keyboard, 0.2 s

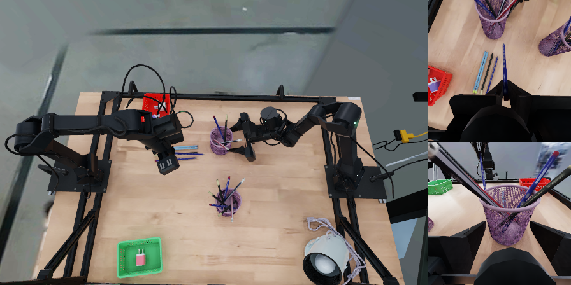R 73 985 442, -93 35 -7, -7 3 100, 76. L -130 890 351, 34 94 3, 34 -10 -93, 6. Camera 1036, 1 92 40, 100 -2 0

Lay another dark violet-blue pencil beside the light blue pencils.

R> x40 L> a13 f19 w4 i2 e7 x6
